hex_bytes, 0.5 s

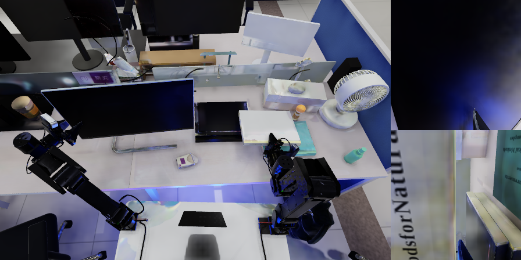R 334 837 472, 4 10 99, -1 100 -10, 24. L -505 738 496, 58 3 81, 81 -2 -58, 46. Camera 957, -1 85 52, 100 1 0

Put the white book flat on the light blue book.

ADD8517D37777F7823FFF800800800800800800FCB
